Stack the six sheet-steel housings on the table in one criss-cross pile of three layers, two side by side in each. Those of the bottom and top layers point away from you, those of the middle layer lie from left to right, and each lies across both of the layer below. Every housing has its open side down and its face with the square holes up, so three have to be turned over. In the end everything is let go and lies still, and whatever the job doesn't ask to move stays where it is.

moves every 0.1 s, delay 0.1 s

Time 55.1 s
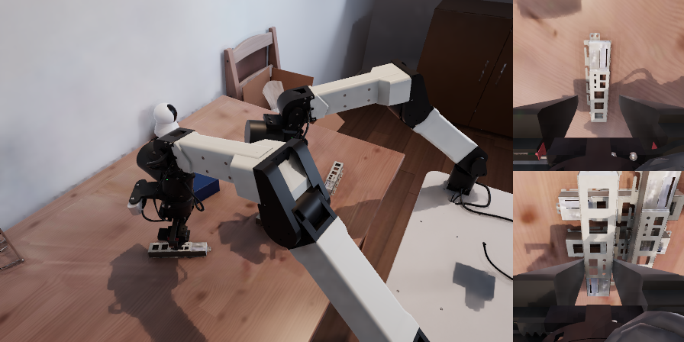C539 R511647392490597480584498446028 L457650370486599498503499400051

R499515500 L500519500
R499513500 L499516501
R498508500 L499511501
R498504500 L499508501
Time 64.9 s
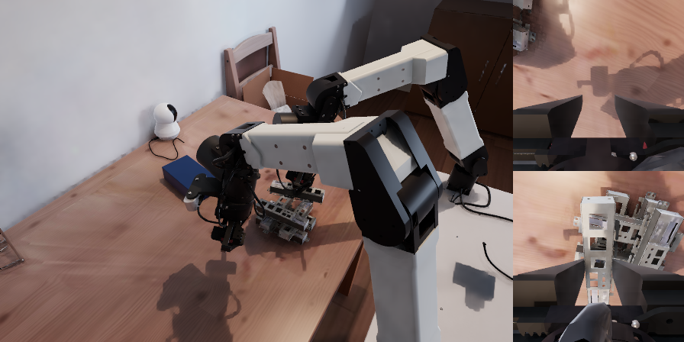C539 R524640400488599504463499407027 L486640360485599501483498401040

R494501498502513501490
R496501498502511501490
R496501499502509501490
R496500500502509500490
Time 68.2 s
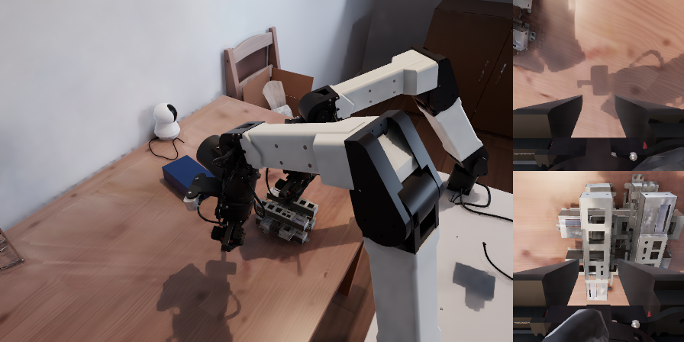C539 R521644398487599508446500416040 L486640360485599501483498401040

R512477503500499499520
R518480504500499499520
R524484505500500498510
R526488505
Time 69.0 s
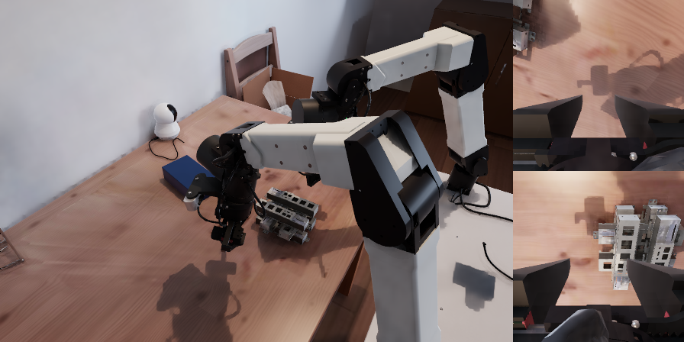C539 R535631401489599508446501416059 L486640360485599501483498401040

R514495502
R514494502
R510495501
R508497501
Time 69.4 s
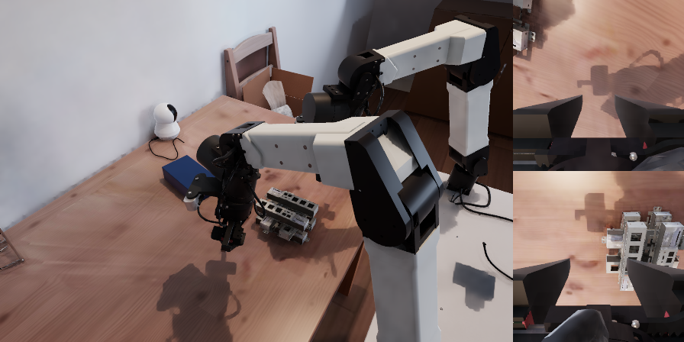C539 R539629402488599508446501416059 L486640360485599501483498401040

R508497501
R508497501
R508497501
R507498500
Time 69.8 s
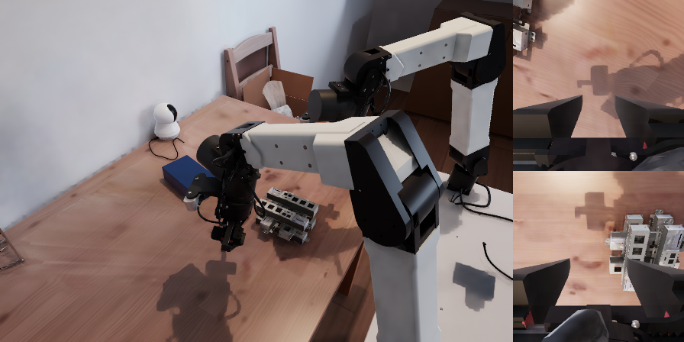C539 R542627403488599508446500416059 L486640360485599501483498401040

R506498500
R506498500
R505499501
R503500500
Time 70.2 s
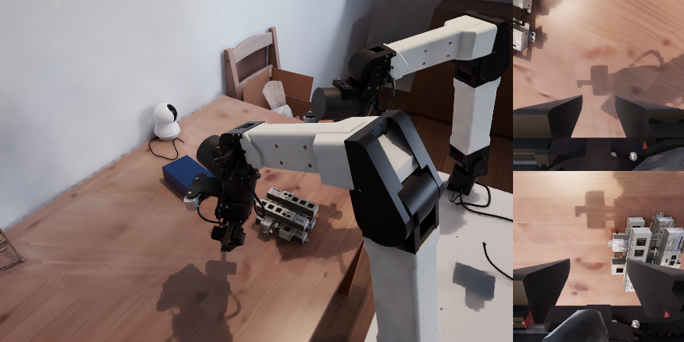C539 R543627403488599508446500416059 L486640360485599501483498401040

R502500500
hold
hold
hold
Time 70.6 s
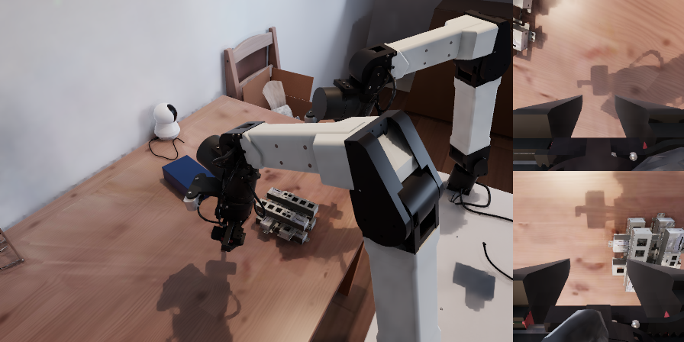C539 R544626403488599508446500416059 L486640360485599501483498401040

hold
hold
hold
hold
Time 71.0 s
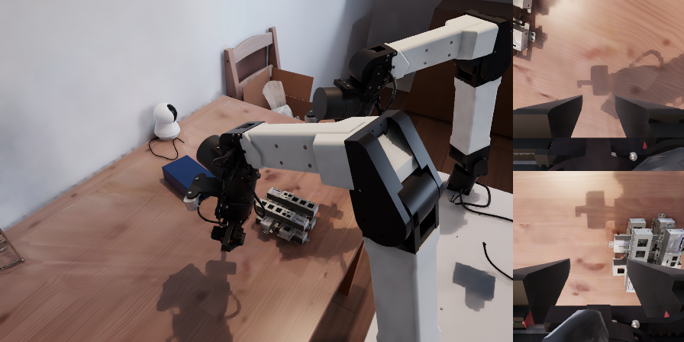C539 R544626403489599508446501416059 L486640360485599501483498401040

hold
hold
hold
hold
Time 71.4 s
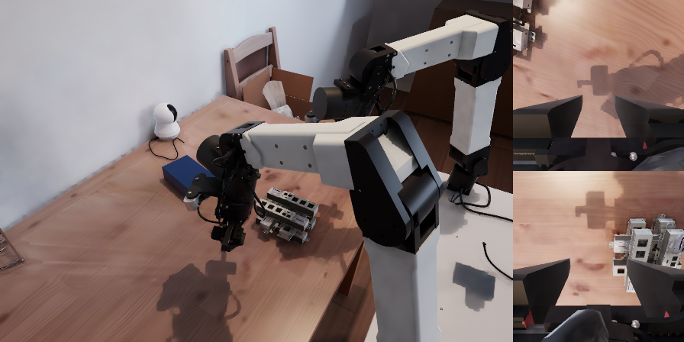C539 R544626403489599508446501416059 L486640360485599501483498401040

done
